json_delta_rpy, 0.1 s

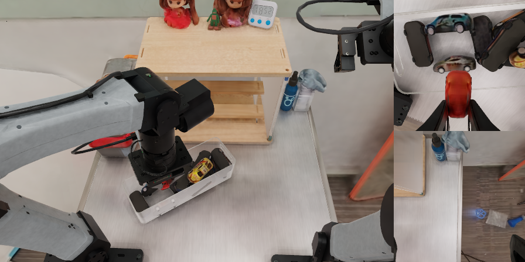R 271 -271 319, 47 0 -88, 1 -100 1, 98. L 140 92 124, 2 4 -100, 48 -88 -3, 19. Camera -158 1 661, 62 4 -78, 4 -100 -2

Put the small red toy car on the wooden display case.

{"left": {"position": {"x": 4.7, "y": -4.3, "z": 19.7}, "rotation": {"roll": 0.4, "pitch": -2.0, "yaw": -3.2}, "grip": 0.15}}
